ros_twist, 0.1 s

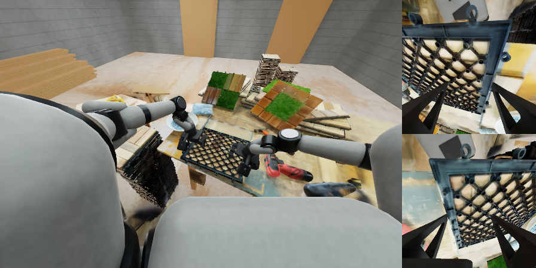R 376 -123 79, 10 23 -97, 41 87 25, 90. L 475 88 80, -9 -22 -97, 39 89 -23, 90. Base. Camera 68 62 597, 69 0 -72, 0 -100 0

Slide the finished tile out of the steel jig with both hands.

right_twist: {linear: {x: 0.000, y: 0.000, z: 0.000}, angular: {x: 0.00, y: 0.00, z: 0.00}}
right_gripper: {position: 0.090}
left_twist: {linear: {x: 0.000, y: 0.000, z: 0.000}, angular: {x: 0.00, y: 0.00, z: 0.00}}
left_gripper: {position: 0.090}
cmd_vel: {linear: {x: -0.044, y: 0.021}, angular: {z: 0.00}}
